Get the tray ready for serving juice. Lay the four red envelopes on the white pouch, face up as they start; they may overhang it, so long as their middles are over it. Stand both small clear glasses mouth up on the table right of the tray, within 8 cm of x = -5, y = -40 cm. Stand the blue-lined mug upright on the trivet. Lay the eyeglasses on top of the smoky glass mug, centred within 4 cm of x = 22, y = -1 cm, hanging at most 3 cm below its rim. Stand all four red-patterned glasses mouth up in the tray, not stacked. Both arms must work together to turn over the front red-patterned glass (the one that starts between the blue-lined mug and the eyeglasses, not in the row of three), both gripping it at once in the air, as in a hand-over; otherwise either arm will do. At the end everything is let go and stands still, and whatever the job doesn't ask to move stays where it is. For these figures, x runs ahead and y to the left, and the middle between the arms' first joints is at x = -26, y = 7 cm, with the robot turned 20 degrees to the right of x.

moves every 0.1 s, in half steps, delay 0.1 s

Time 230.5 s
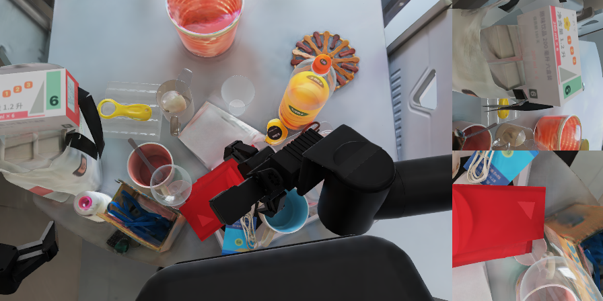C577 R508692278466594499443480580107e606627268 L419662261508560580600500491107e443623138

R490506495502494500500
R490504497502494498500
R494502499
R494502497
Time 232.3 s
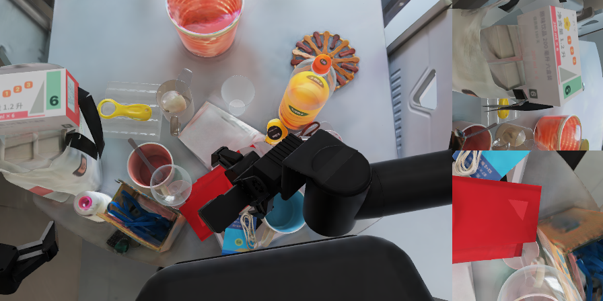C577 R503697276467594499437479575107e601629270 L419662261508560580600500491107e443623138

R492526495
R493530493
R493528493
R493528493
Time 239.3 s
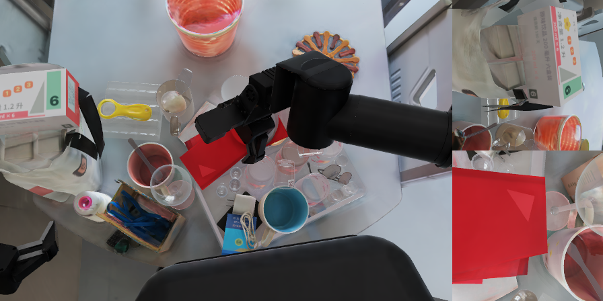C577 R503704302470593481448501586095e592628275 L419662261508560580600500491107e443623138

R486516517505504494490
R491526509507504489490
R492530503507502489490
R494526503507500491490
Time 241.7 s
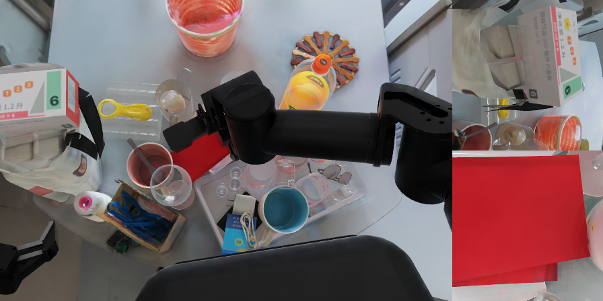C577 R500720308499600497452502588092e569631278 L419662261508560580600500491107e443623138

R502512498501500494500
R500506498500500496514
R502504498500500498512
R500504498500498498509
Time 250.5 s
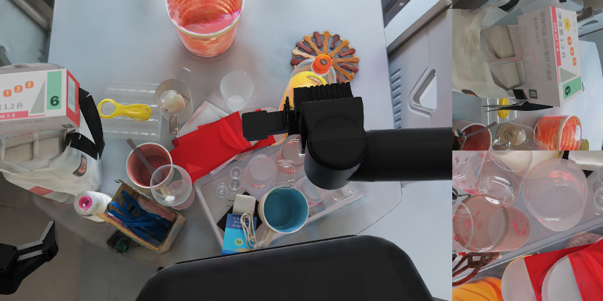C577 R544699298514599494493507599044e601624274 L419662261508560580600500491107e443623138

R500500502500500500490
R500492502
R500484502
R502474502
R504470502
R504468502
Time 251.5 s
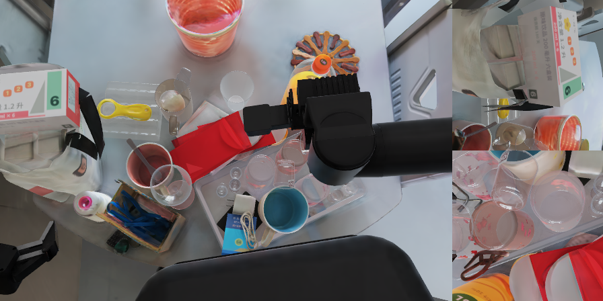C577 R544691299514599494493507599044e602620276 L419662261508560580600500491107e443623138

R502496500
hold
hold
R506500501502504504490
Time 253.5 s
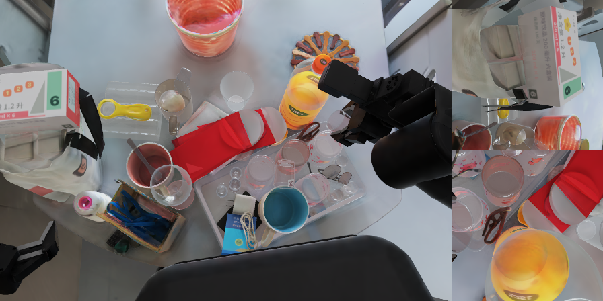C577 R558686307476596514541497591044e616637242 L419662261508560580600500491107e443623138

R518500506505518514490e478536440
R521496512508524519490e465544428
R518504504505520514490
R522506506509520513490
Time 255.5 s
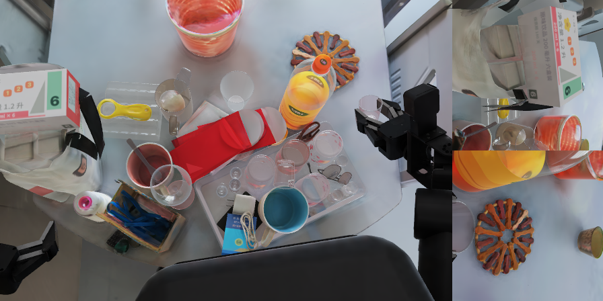C577 R574693319469563572591497541044e580654196 L419662261508560580600500491107e443623138

R518520502511516509490
R512522499511510507490
R514522503515508507490e522490482
R516534500515508509490e532490485
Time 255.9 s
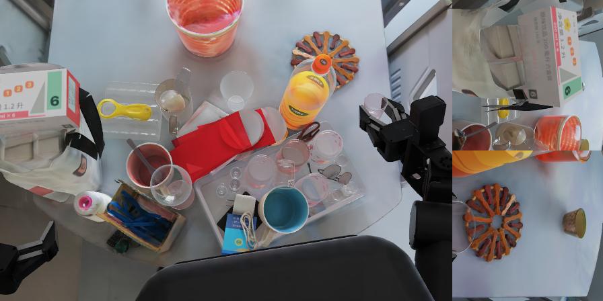C577 R576695321473552581595499532044e578653193 L419662261508560580600500491107e443623138

R512528497510504503490
R506528497508502505490
R506524503514500505490e528494503
R510532501516502505490e540494506
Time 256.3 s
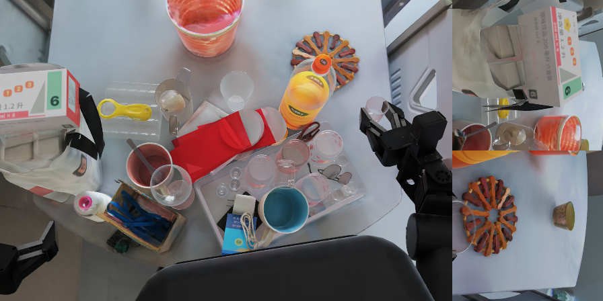C577 R579700321474543587596500529044e581652191 L419662261508560580600500491107e443623138

R508536497516500503490
R502530496510500503490
R504524500508500505490e527500517
R504518504512500505490e536498523
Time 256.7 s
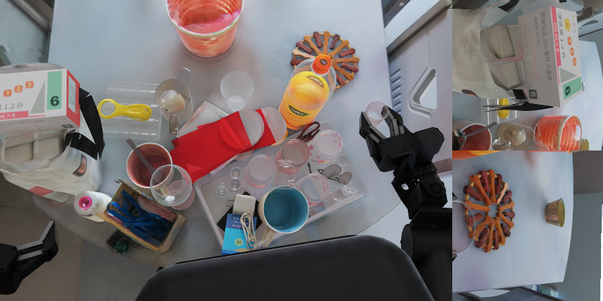C577 R580705321473533591596500528044e586652193 L419662261508560580600500491107e443623138

R506526501510498503490
R502524502510498503490
R504520504510500503490
R502516504506500503490e528498525
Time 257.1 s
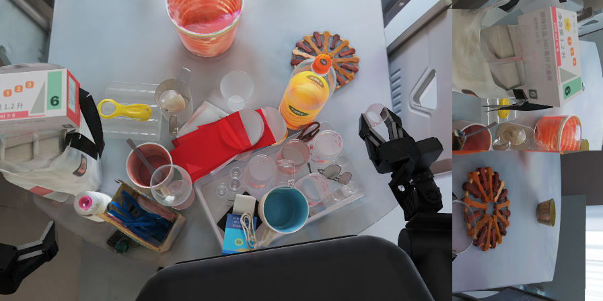C577 R582709321472525593596500529044e590652197 L419662261508560580600500491107e443623138

R500514502504500502490e534496523
R498514500
R498514500504500500490
R500510504
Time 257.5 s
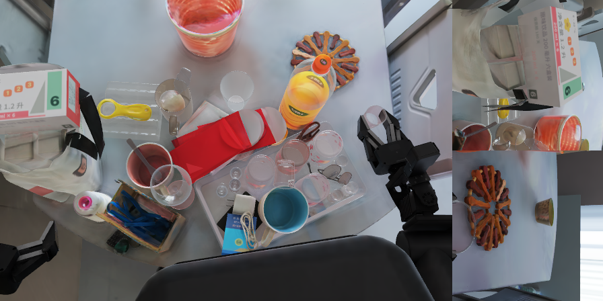C577 R582712321472522593596500529044e593652201 L419662261508560580600500491107e443623138

R498512502502500502490e514500521
R498508502e518498522
R500510502502498500490
R500508502
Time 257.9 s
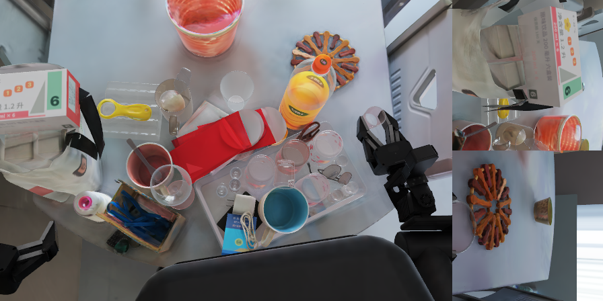C577 R582714321472520594596500529044e594653204 L419662261508560580600500491107e443623138

R500510502
R498508502e509500513
R498510502e513498515
R498510502
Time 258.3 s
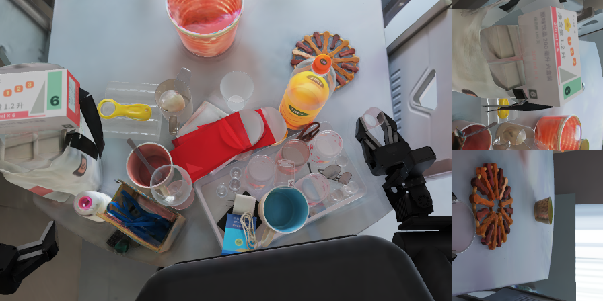C577 R582716322472519594596500528044e594653207 L419662261508560580600500491107e443623138

R498506500
R500504502
R500508502
R498506502
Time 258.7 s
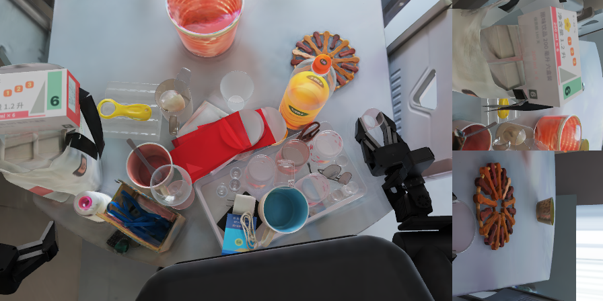C577 R582717322472519594596500529044e595653208 L419662261508560580600500491107e443623138

hold
Re508498505
Re508498505
hold
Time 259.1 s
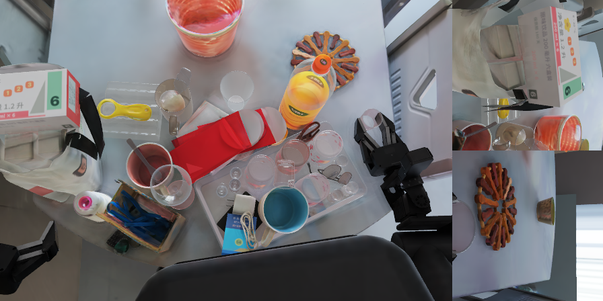C577 R582718322472519594596500529044e595653209 L419662261508560580600500491107e443623138

hold
hold
R502500500500500500519
R500500500500500500519
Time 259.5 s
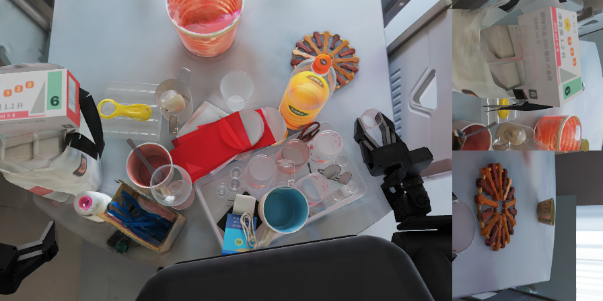C577 R582718322472519594596500529045e595653209 L419662261508560580600500491107e443623138

R500500500500500500515
hold
hold
hold
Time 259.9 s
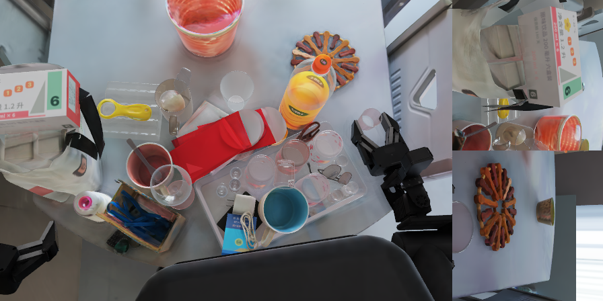C577 R582718322472519594596500529061e596653209 L419662261508560580600500491107e443623138

hold
R502490496496500498500
R503480494492500497500
R499472490490498497500
R499472488488498495500
R499470488488498495500
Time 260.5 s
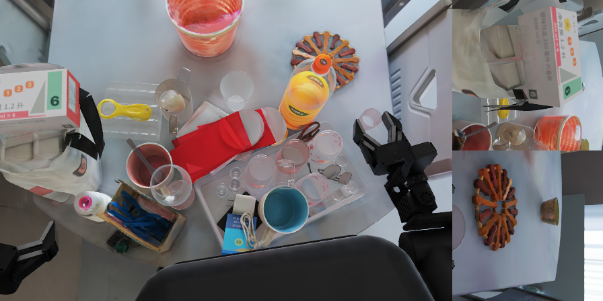C577 R582714321472525593596500529061e601650204 L419662261508560580600500491107e443623138

R499468488488498497500
R501472490490498497500
R499474490490496495500
R495474489490496495500
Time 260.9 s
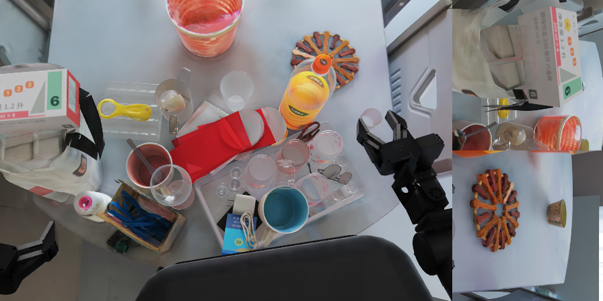C577 R582709319472534590595500530061e608644199 L419662261508560580600500491107e443623138

R493470491490494495500
R493470489488494497500
R495468491488494495500
R495474491492496495500
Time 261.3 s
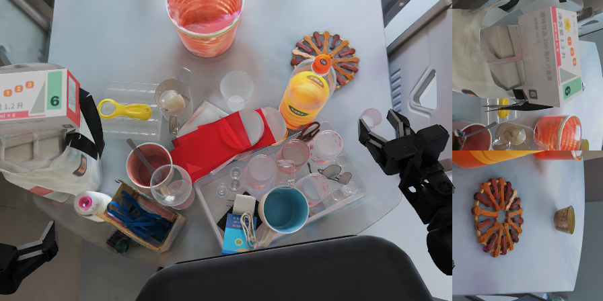C577 R580704318470542586594500533061e614639197 L419662261508560580600500491107e443623138

R493474493492496495500
R491476489488494495500
R489468493490492495500
R491470491490492495500
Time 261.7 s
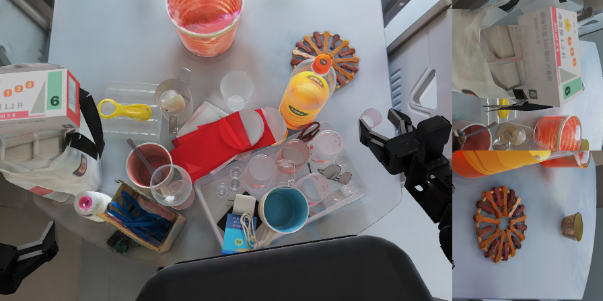C577 R579699316468549581593500537061e619635197 L419662261508560580600500491107e443623138

R491470491490494495500
R492476495492494495500
R488478495492490495496
R487478491489488491500
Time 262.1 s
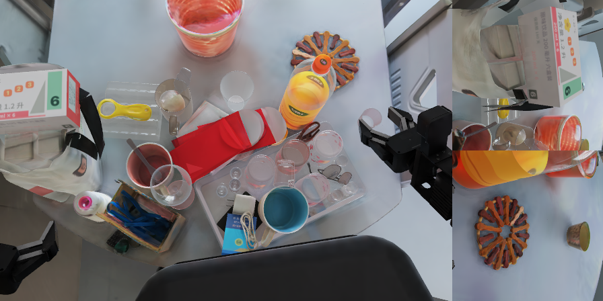C577 R577694314466556576591499541061e624630198 L419662261508560580600500491107e443623138

R485472491489486491500
R486474495491488491500e517486516
R483480492491484489493e516486524
R476478494491480489493
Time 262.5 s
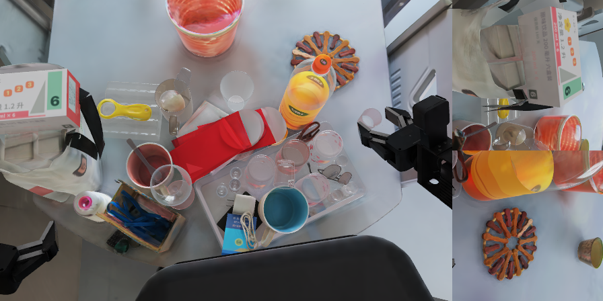C577 R574691312464565567587497549057e628627203 L419662261508560580600500491107e443623138

R478480496493480489495
R478480496493480487491
R475482492489478485492
R476482494491478489495
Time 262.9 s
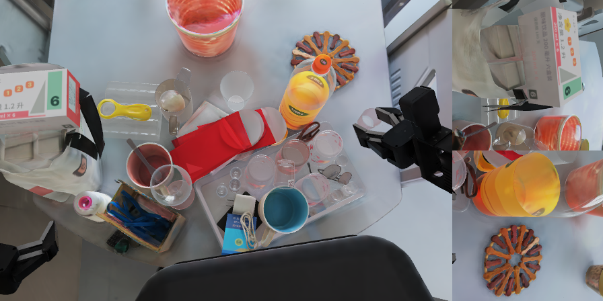C577 R570688310461573557579494561048e633623210 L419662261508560580600500491107e443623138

R476482496493478489492
R477484490489478487492
R476482494491480487495
R476480496493480487492
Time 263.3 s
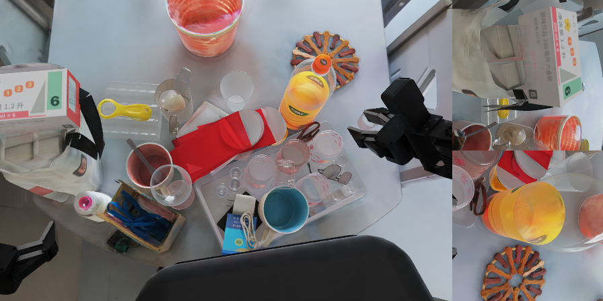C577 R566686308460580545568493573039e636619221 L419662261508560580600500491107e443623138

R473482491491478487492
R476482496493480489495
R476480498491478489492
R474482494489476487493
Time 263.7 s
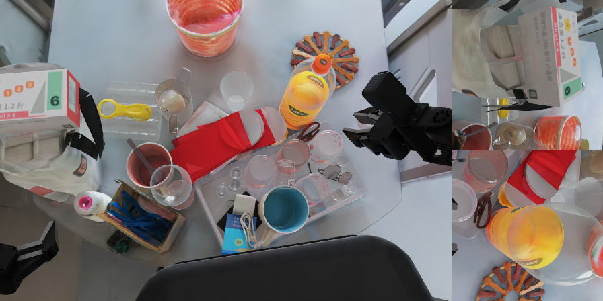C577 R561683306462587533557493582031e636616232 L419662261508560580600500491107e443623138

R478480500493480489495
R480486498493478487500
R483490492490472483500
R481494490488468483500
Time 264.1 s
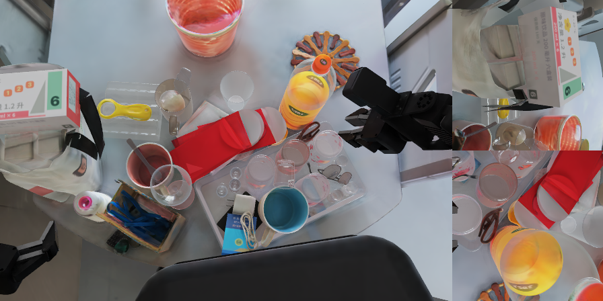C577 R558682303467592519542496591025e633615243 L419662261508560580600500491107e443623138

R482496494488468483500
R487502493486470481500
R487502493488470481500
R487502493488470483500
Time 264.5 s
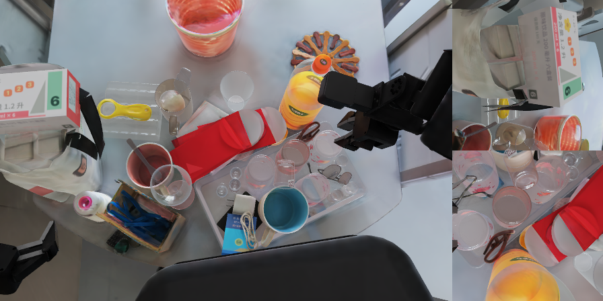C577 R556682300477597502521503598025e628612256 L419662261508560580600500491107e443623138

R491504491486470481500
R491504493486470481500
R489504493488470483500
R494500497493482489500
